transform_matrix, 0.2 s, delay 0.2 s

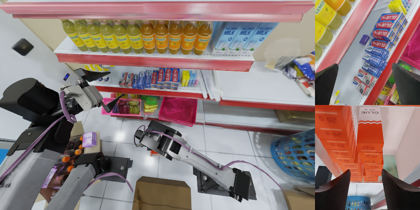R 153 25 140, 0 -16 -99, 99 12 -1, 50. L 280 196 682, 69 -72 -7, -58 -51 -64, 86. Camera 58 4 976, 45 8 -89, 10 -99 -4
right matrix: -0.119 0.993 0.005 0.153 0.979 0.118 -0.164 0.025 -0.163 -0.015 -0.987 0.140; gripper: 0.050
left matrix: -0.421 -0.584 0.694 0.280 -0.481 -0.505 -0.717 0.196 0.769 -0.635 -0.068 0.682; gripper: 0.086

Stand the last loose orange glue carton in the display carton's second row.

right matrix: -0.117 0.993 0.016 0.162 0.987 0.118 -0.109 0.043 -0.111 0.003 -0.994 0.195; gripper: 0.087
left matrix: -0.421 -0.585 0.694 0.280 -0.480 -0.505 -0.717 0.196 0.770 -0.635 -0.068 0.681; gripper: 0.087
